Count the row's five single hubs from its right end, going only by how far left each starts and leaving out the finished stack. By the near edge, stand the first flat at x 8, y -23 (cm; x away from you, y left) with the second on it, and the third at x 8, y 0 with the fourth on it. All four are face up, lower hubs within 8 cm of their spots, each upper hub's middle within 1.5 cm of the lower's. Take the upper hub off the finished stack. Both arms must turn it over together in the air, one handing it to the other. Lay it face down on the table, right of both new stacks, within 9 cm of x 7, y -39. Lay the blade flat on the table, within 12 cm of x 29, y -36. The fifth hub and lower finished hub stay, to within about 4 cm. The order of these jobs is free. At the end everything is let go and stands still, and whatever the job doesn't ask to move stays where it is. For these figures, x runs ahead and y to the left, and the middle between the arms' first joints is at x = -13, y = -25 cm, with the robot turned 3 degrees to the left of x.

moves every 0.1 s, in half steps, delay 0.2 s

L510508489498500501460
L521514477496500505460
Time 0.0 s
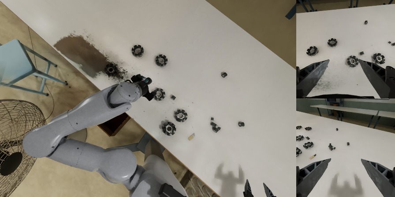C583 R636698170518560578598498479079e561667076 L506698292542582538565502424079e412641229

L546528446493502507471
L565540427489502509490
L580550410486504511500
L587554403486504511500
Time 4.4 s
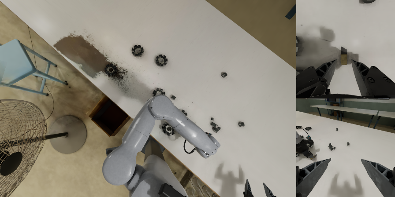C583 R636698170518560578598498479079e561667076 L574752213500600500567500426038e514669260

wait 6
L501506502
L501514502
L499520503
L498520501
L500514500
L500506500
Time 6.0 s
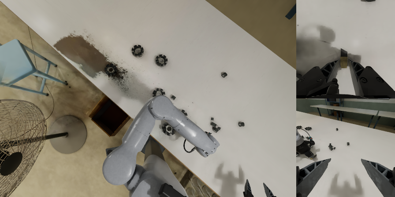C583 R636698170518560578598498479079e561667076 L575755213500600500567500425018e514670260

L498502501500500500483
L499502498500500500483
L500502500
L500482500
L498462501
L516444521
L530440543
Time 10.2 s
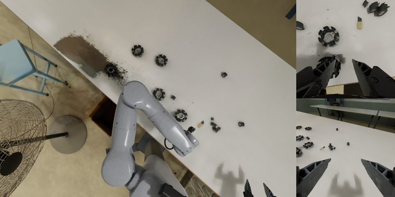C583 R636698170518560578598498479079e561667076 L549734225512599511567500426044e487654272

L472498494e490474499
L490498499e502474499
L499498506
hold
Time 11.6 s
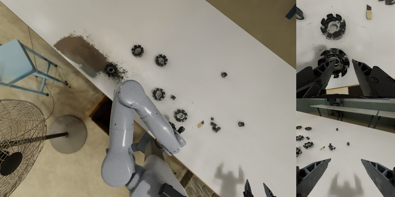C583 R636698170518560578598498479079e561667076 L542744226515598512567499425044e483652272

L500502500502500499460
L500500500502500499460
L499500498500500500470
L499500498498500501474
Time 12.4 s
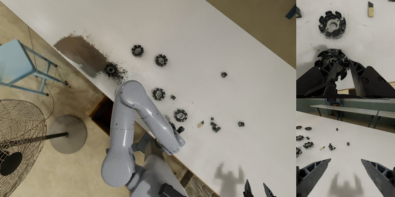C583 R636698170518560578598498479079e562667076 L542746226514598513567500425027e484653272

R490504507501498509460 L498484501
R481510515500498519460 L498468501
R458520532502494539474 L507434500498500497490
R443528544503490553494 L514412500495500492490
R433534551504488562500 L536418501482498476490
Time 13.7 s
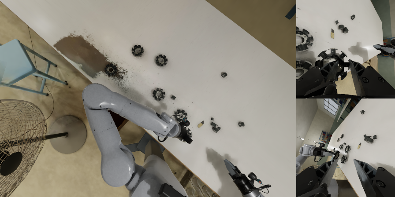C583 R604711194449534579550587495039e593662085 L563718220565569468549430448027e450656268

R428542544499484560500 L558470494450492452490e512566497
R447536532497488543500 L554472491453494457490
R460530519495488525500 L554474491460494459490
R478516507498494511500 L540482491472496471490
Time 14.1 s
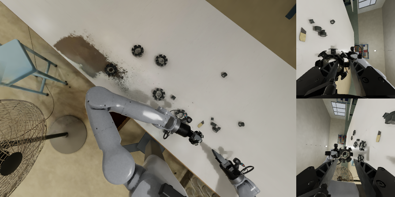C583 R592716204436504577508600501039e613658102 L575709218585526455519404481027e449666266

R488510500 L526490493481498481490
R497504499 L513492499491498489490
L506496501
L501496502
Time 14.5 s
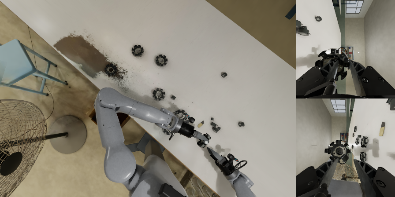C583 R588718206433500574501600500039e620656113 L583706216589500455500400500027e456675266

L501496502
L501496502
L501496502
L501496502
L501496502
L501496502
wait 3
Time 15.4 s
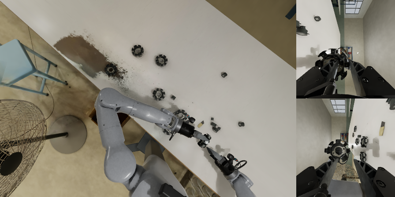C583 R588719206433500574501600500039e620656114 L583706217589500455500400500027e456676266

hold
R500500514
R498502530502500499500
R487504539503498498500
R479502542502498496500
R472502535
R469498525
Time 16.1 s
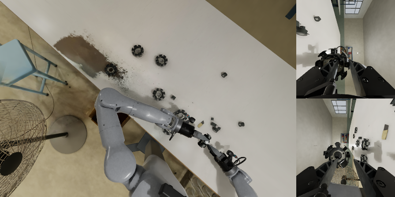C583 R587719212434500575501600502039e623656119 L583705217589500455500400500027e456676266

R470498520
R471498518
R483498511
R493498504
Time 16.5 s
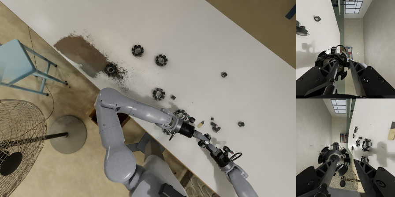C583 R582719217434500575502600502039e624656124 L583705217589500455500400500027e456676266

R498498501500498500461
R498498501500498500461
R499500503502500499474
R501500502502500499474
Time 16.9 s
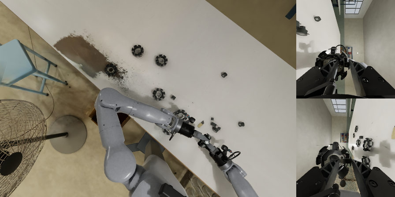C583 R580719218433500574502600502027e625656125 L583706217589500455500400500027e456676266

R500500500500500500474
hold
hold
L502500499500500500514
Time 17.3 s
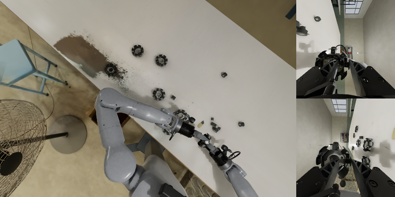C583 R580719218433500574502600502027e625656125 L583706217589500455500400500027e456676266

L502500499500500500512
L488500510500500500510
L473504520
L452508540
L435510551503500505500
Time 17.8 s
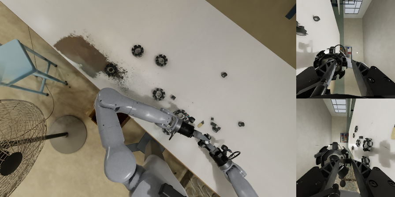C583 R581719218433500574502600502027e625656125 L581704218589499455499400500038e454675266

R503502498496498491490 L447526551513496520500
R506504494491496482490 L467536541520494530500
R517506486483494463490 L479544530531492544506
R525510479476492449490 L482556531540490558506
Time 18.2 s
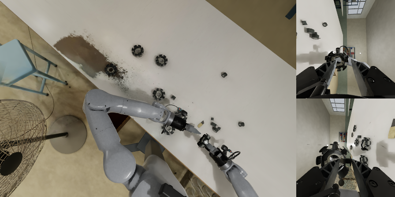C583 R581721217432508573508600497027e622656120 L571708227589512456510401493038e444668263

R536502482475492440490 L483550530542492558500
R539500482474492434490 L486550530542492558500
R537500481472490430490 L489550526542492558500
R531502478471488433490 L489550524542494558500
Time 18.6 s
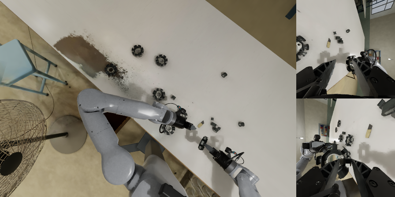C583 R585727211436547561545587479027e616657106 L567720233578555471548417471043e443662264

R526506478469486434490 L489550524543494560500e618496538
R524510475467486433490 L490552525543494560500e641500530
R519516474467484433490 L493550519539496556500
R515524471469484437490 L493548519536496553500
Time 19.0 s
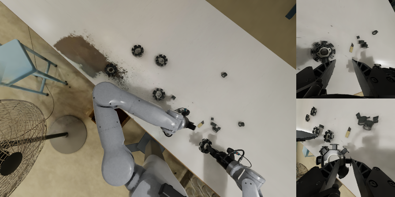C583 R594731204472589536584541465027e614658104 L563733241541591503582465455043e465659271

R500546467475486454490 L494536516527496538500
R483566463482488471490 L497524509516498525500
R481562467487494487490 L495514508509498513500
R479548475493496497490 L499506503e519478497
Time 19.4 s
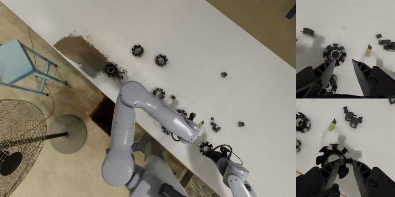C583 R597739198504598520595502468027e620653114 L561740244514597522589497454043e487657272

R490524488 L496504505e509478499
R493510493 L497502509
L496504505
L496504505
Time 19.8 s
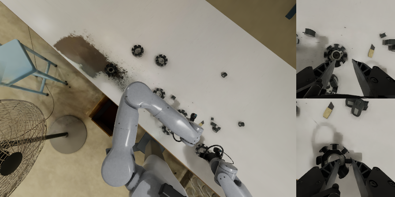C583 R594745195505598517595500470027e622653118 L562740244513597523589499454043e491655271

L496504505
L495504503
L495502503
L495502503
L495504503
L495504503
L495504503
L495504503
L495504503
L497502502
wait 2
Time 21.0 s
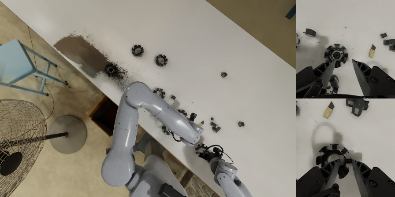C583 R594745195505598517595500470027e622653118 L562740244512597523589499454043e491655271

hold
R499514498 L488500489500504500500
R500528500 L478500476500508500500
R501536497 L450500452500518500500
R501536497 L429500431500524500500
R498522497 L419500419498528501500e487476501
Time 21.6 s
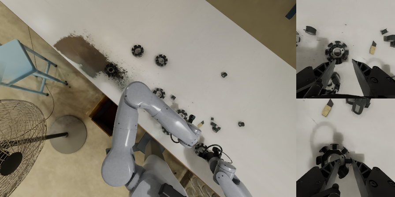C583 R594749195505598517595501469027e623653120 L557741240514596523586500449043e489654272

R498508497 L419498419498528501500e497470499
L441498445501522502500
L461500461501514502500
R500498500499500498518 L481498481500506500500
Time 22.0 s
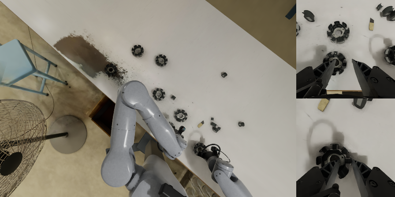C583 R594752195505598517595500469027e624653122 L544741226517597520577500436043e487651272

R500498500499500498518 L492498491e509474496
R500498500500500500515 Le509474496
L500498504
hold
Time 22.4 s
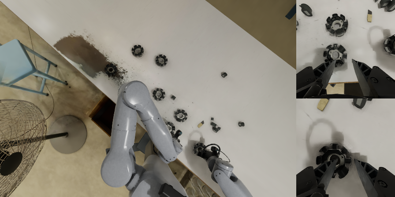C583 R594752195505599516595500469044e624653123 L540741223518597519574500432043e488649272

hold
hold
L504510507498510501500
L507522515496518505500
L509538521498514504500
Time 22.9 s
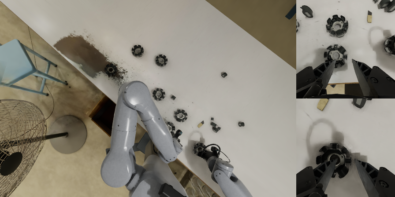C583 R594752195505599516595500469044e624653122 L540741222518597518572500431043e489648271

L507548519498512501500
L498552508498506504500
L496546505
L499526498
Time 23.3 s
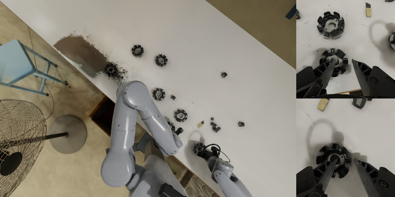C583 R594752195505599516595500469044e624653122 L542748225518597515564500424043e487649272

L499510498
L502502499500500500460
L500500500500500500460
L500500500500500500471
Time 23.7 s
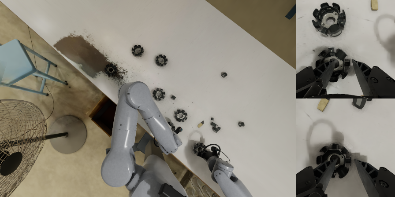C583 R594752195505599516595500469044e624653122 L541753226517598514565500424036e489652272

L500500500500500500474
L500500500500500500474
L500500500500500500474
R500482500 L500482500
R500462500 L500464500
R511442502 L511440495
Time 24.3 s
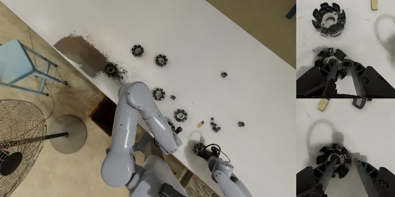C583 R594751195505599516595500470044e623653120 L541752226516598514565501424027e488650272

R523430502 L518426491
R564430499508502497534 L544446469
R598436496512502497534 L566476451
R617440493514508496521 L580500429
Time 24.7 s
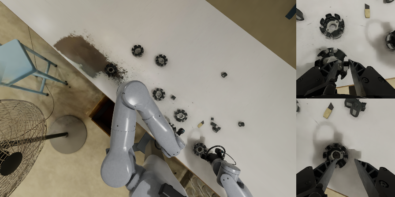C583 R597740194505599516596500471051e620653113 L543742224515598514565501424027e490647271

R621440491512508497500 L587508420
R586462482506506498500 L566508436
R566476477e489420490 L546504456
R551486479e493436497 L520502480
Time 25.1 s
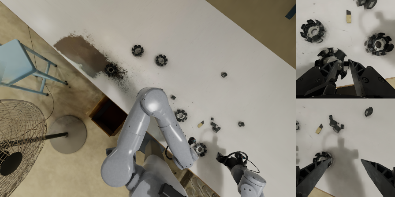C583 R616728194508596525595500469078e612656100 L557742211516598515565501424027e507650265

R531494482e498454501 L509498492
R514504484e499474503
R501512487
R500508496
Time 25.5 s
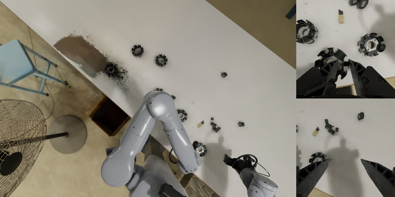C583 R623724193508596526595500469078e610648099 L561742208517598514565500424027e513651262

hold
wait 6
L486502511
L471504526
L437508557
